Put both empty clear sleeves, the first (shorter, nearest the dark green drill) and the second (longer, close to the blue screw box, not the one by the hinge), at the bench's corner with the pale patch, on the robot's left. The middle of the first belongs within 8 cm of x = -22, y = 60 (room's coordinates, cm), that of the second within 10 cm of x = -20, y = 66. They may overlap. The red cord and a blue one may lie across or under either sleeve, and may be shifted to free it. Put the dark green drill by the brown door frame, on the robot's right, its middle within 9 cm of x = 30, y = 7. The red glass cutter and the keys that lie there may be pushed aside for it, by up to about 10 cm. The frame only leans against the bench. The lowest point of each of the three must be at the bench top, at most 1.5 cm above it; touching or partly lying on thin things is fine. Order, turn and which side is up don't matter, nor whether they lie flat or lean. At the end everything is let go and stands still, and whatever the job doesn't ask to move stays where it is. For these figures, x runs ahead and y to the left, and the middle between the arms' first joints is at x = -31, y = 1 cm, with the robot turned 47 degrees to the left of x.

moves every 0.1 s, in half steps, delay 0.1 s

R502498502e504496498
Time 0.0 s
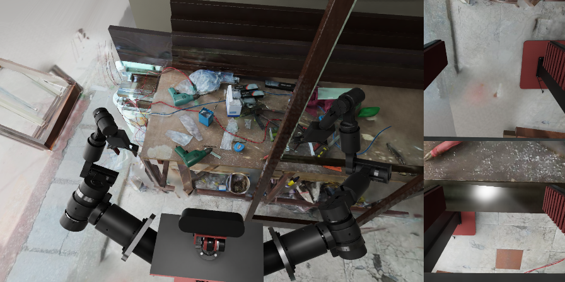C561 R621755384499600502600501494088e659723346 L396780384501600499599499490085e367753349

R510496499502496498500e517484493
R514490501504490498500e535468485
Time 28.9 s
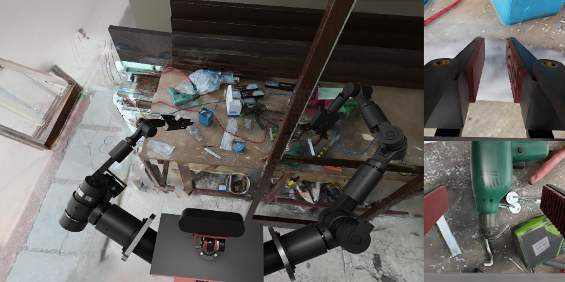C561 R634775405478595479406485532084e666676347 L474805456561564546560500420020e377759345

L477512490500492500500
L456512482500488500500
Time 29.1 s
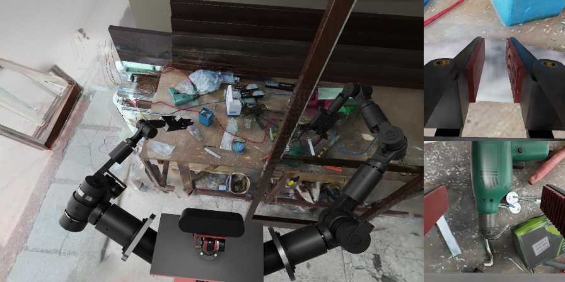C561 R634775405478595479406485532084e666676347 L474805456561563548562500421020e376760343

L444512477498486500500
L440514473498486502500
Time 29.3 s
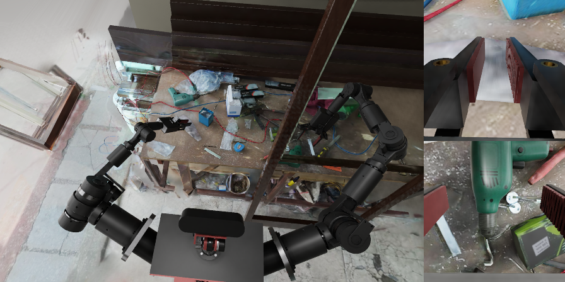C561 R634775405478595479406485532084e666676347 L468805454559562552566499425020e373762338

L440510473498486502500
L440510473498486502500
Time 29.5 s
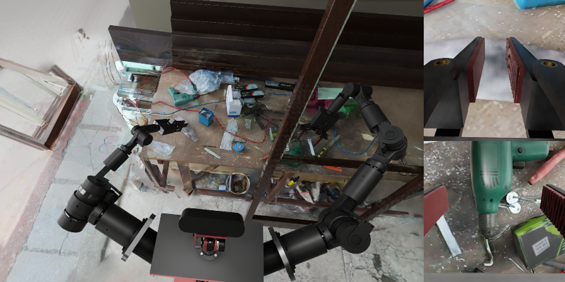C561 R634775405478595479406485532084e666676347 L462805452556562555570499429020e371763333

L438512473498486502500
L438512473498488502500
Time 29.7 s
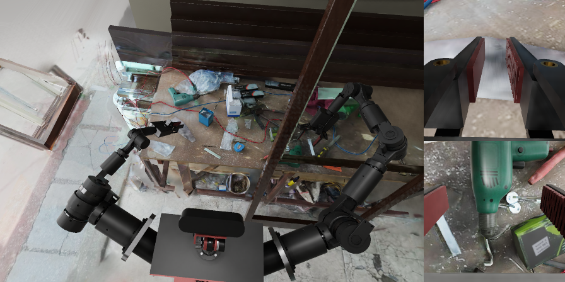C561 R634775405478595479406485532084e666676347 L456805450553562557574499433020e368764329

L437510471498488502500
L435510471498490502500
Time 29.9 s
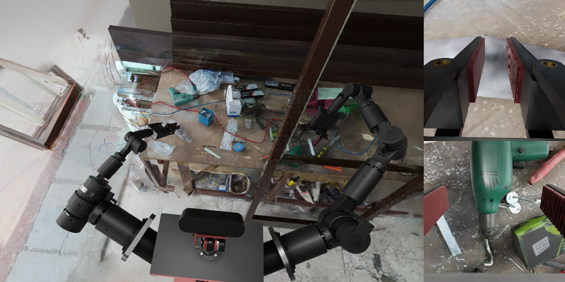C561 R634775405478595479406485532084e666676347 L452805448551562559576499435020e366765325

L433512470498492502500
L431512470
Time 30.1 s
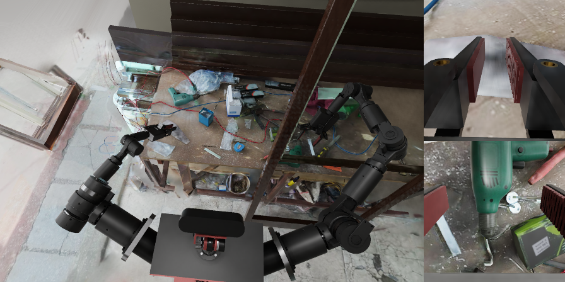C561 R634775405478595479406485532084e666676347 L445805445549562561578499438020e362765319

L431510470
L440510475
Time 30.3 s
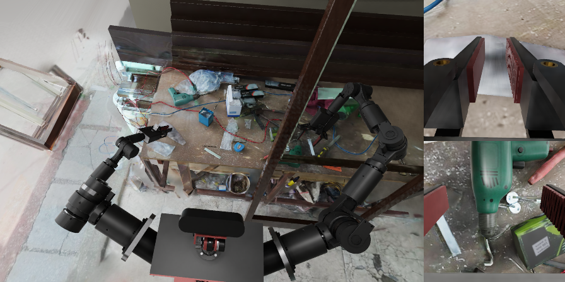C561 R634775405478595479406485532084e666676347 L438805443549562561579499439020e359764315

L450512478
L471498486
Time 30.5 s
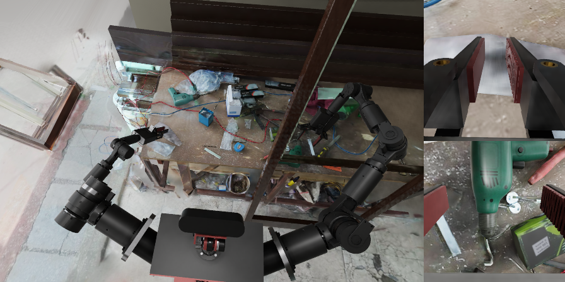C561 R634775405478595479406485532084e666676347 L435805441549562561579499439020e356763313

L487484491
L496466494
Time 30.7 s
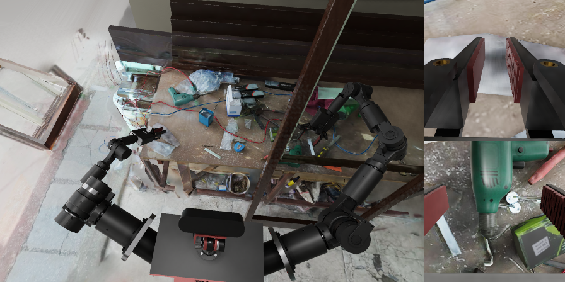C561 R634775405478595479406485532084e666676347 L432805440548564560579499439020e354762312

L500448500
L500452502
